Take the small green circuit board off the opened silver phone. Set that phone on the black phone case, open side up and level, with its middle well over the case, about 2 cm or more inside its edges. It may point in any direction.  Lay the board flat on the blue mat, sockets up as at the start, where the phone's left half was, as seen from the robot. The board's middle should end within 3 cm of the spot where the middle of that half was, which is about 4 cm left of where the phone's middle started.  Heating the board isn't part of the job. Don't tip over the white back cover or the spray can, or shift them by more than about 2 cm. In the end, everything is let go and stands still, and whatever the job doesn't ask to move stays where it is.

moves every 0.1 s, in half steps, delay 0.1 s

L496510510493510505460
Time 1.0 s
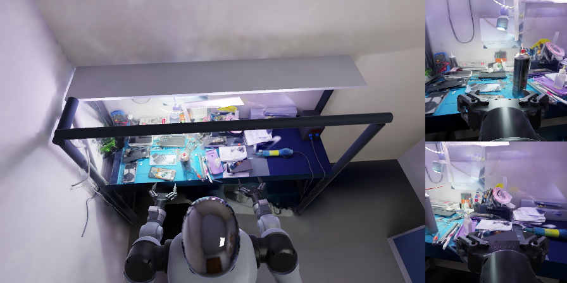C556 R547803398479523595598499522102e582782238 L438802389506526596600503494102e417780230

L493518520484522509460
L482524535478532515460
L482530541473538518463
L474534544471540520475
L474534544471542520486e356450631
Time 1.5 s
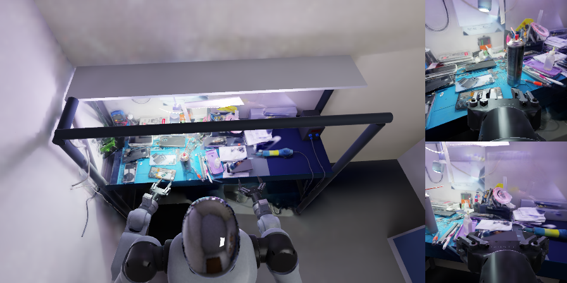C556 R547803398479523595598499522102e582782238 L437809397530548582592509462040e396777248

L471538544471540520500e362426642
L474542541469540520500
L474546541469540520500
L471542544470538519500
L474538535474530517500e474452625
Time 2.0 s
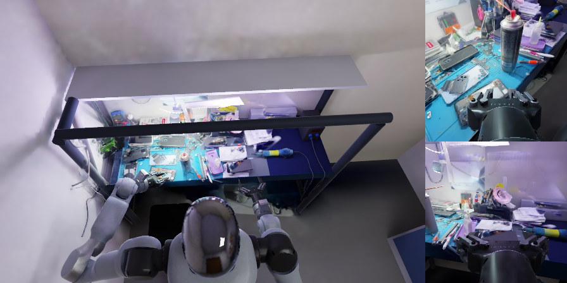C556 R547803398479523595598499522102e582782238 L434818407546573551568508427037e372764282

L475530531480524514500e491464602
L480524520484518509500
L487516518489512506500
L492510509495506503500
L496502504
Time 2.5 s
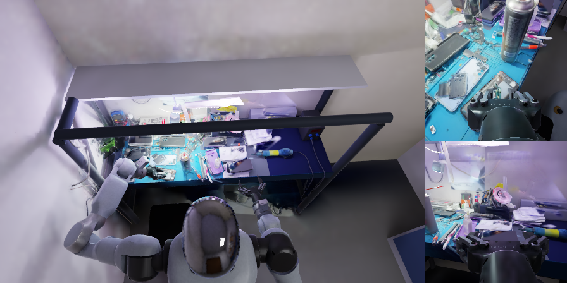C556 R547803398479523595598499522102e582782238 L431822412547582534556503417037e370758301

hold
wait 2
L497512503
L495522509
L496528507
L496526507
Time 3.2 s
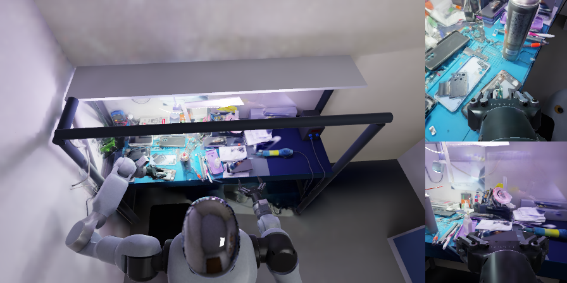C556 R547803398479523595598499522102e582782238 L430826413547582534556503417037e371759303

L497522503
L500516500
L499510499e494492500
L499506499e494490500
L497506497
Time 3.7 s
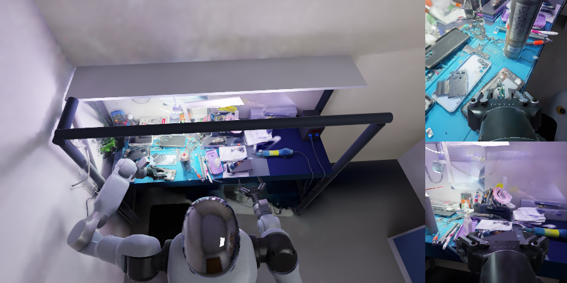C556 R547803398479523595598499522102e582782238 L430828414547581534556503417037e372759304

L497506497
L497506497
L497506497
L497506497
L499504499
L499504499500500500473
L497506497500500500473
L497506497500500500481
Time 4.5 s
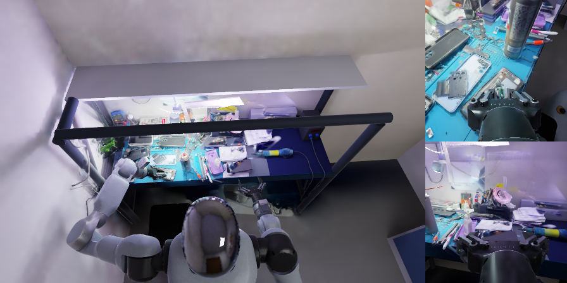C556 R547803398479523595598499522102e582782238 L430828414547581534555503417018e371759304

L497504497499500501492
L497504497499500501492
L497504497499498501492
L497490497
L494476497
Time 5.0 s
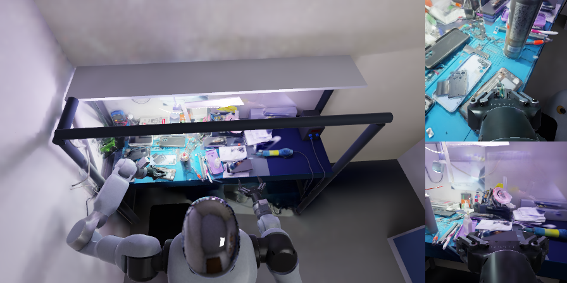C556 R547803398479523595598499522102e582782238 L430828414546582534556503417018e371758303

L470470500501494499490
L446466506504488498490
L408482504501482501490
L394490502500478500490
L390496503501476499490e477464469
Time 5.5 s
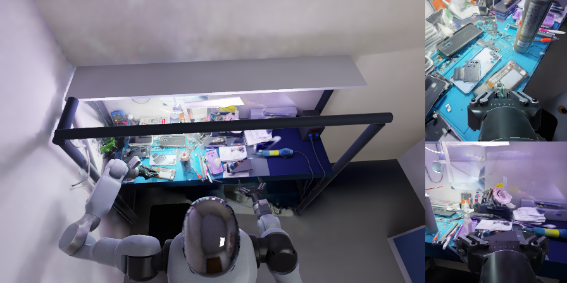C556 R547803398479523595598499522102e582782238 L413824413542582539566502425018e367753298

L398498503503478500490e480466474
L426510501501486501490
L453518501500490500490
L479520503
L492520503
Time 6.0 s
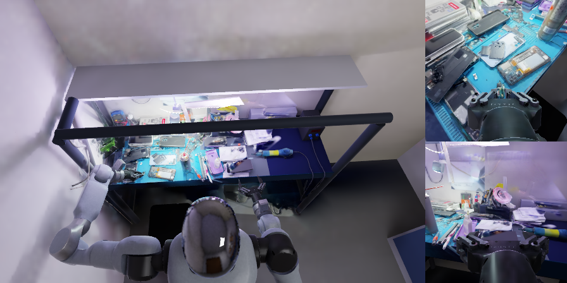C556 R547803398479523595598499522102e582782238 L395828413536582544575503434018e364749294

L502514504
L501512501
L503504503e497492506
Le496490504
hold
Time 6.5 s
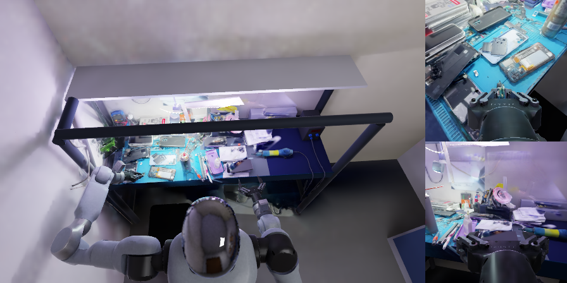C556 R547803398479523595598499522102e582782238 L395830414536582545575503434018e365749294

hold
hold
L501496501500500500540
L501494501500500500540
L503484500500502500540
